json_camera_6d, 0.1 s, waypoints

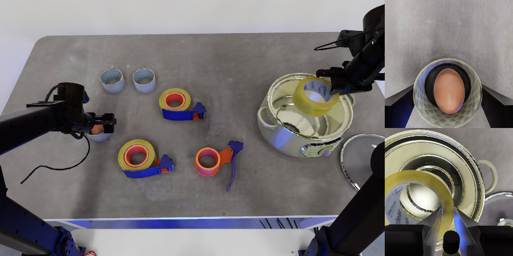R 387 -98 623, 2 35 94, 100 8 -6, 18. L -313 -5 763, 0 10 99, 100 -2 0, 78. Camera 687, 0 -51 -86
{"right": {"position": [0.387, -0.098, 0.623], "rotation": [0.094, -0.932, 0.350, 0.995, 0.079, -0.055], "gripper": 0.018}, "left": {"position": [-0.313, -0.005, 0.763], "rotation": [-0.016, -0.995, 0.102, 1.000, -0.015, 0.003], "gripper": 0.078}}

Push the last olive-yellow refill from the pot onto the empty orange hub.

{"right": {"position": [0.327, -0.080, 0.613], "rotation": [-0.053, -0.932, 0.358, 0.999, -0.047, 0.025], "gripper": 0.000}, "left": {"position": [-0.313, -0.005, 0.763], "rotation": [-0.017, -0.994, 0.112, 1.000, -0.017, 0.000], "gripper": 0.038}}
